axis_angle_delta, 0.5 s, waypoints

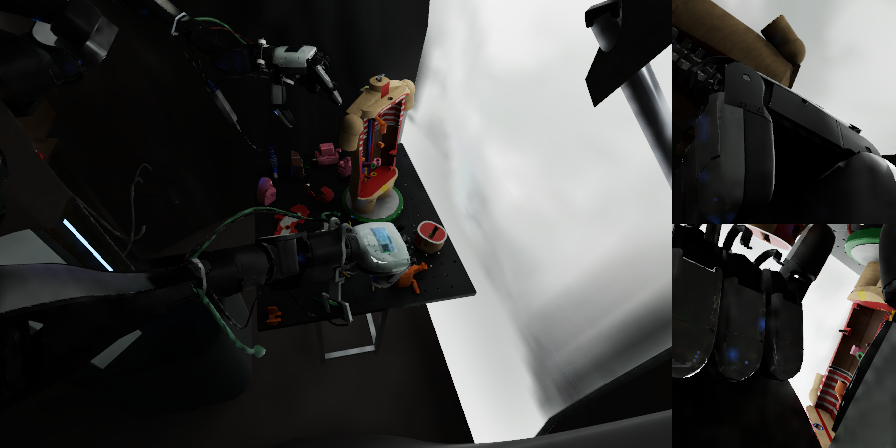R 488 -212 78, 8 77 -63, -100 3 -9, 29, tips 51 106 74, 54 52 79, 28 80 14, 41 79 -2, 54 79 -14. L 457 138 209, 8 -84 -54, 87 -21 46, 99, tips 32 -139 75, 33 -11 81, 23 -73 15, 37 -72 0, 53 -72 -12. Camera 352 -564 630, 14 64 -76, 97 -23 -2

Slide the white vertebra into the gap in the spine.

right position: -4.7 14.5 -1.9; rotation: 0.61 0.43 0.66 14.9; gripper: 2.7; thumb: 0.0 0.0 0.0; index: 0.0 0.0 0.0
left position: 0.0 0.0 0.0; rotation: 0.59 0.80 -0.07 0.1
